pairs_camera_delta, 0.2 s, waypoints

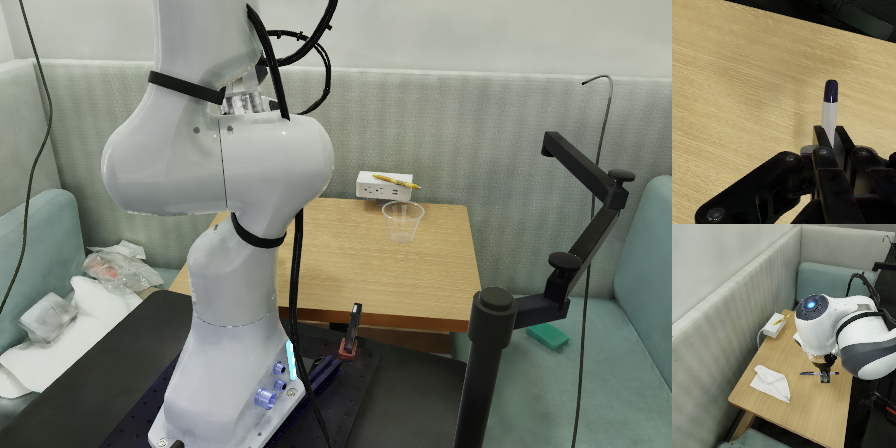R -154 -46 1116, 18 96 22, -98 20 -8, 9. Camera 679, 0 -87 -50

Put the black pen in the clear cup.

position x=+53 y=-16 z=+16 rotation rx=-5.5 ry=-4.9 rz=-6.4 grip=-9
